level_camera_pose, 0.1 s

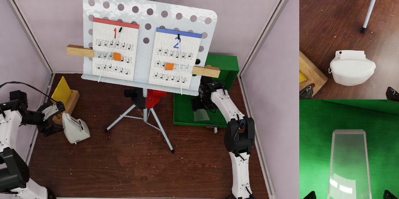R 290 1063 611, -1 99 17, 99 -1 11, 84. L -403 937 467, 58 77 27, 44 -2 -90, 94. Camera 1113, 1 85 53, 100 -1 0
R572766403499599517599499511084 L399734367558577527544498410094

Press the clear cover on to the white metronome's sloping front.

R572771404499599517599500511085 L402740369558577528543501410095
